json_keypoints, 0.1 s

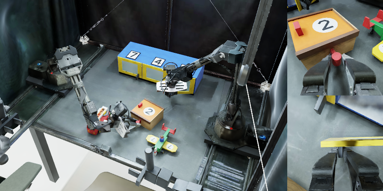R 125 -135 39, 41 19 -89, 44 -90 1, 8. L -125 -62 35, 72 -60 -35, -64 -77 0, 18. Camera -963 -468 1076, 67 30 -68, 41 -91 0
{"right": {"points": [76.1, -157.8, 146.1, 118.5, -122.8, 38.5, 130.9, -147.9, 38.9]}, "left": {"points": [-210.6, 10.0, 76.9, -136.7, -76.7, 34.6, -112.3, -47.6, 34.7]}}

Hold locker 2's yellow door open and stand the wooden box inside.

{"right": {"points": [60.3, -184.9, 146.2, 95.2, -142.4, 38.8, 110.4, -161.6, 38.9]}, "left": {"points": [-210.7, 10.0, 76.9, -131.0, -69.9, 34.7, -118.2, -54.5, 34.7]}}
